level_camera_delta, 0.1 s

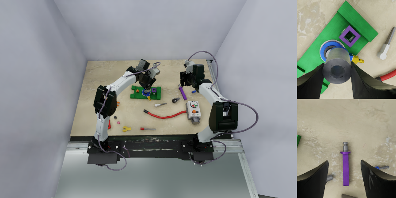R 254 820 599, -22 64 74, 96 0 28, 56. L -11 855 574, 46 84 29, 58 -3 -82, 44. Camera 966, -1 88 48, 100 1 0

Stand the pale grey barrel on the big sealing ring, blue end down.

R502504498498500499499 L486507509503497506487
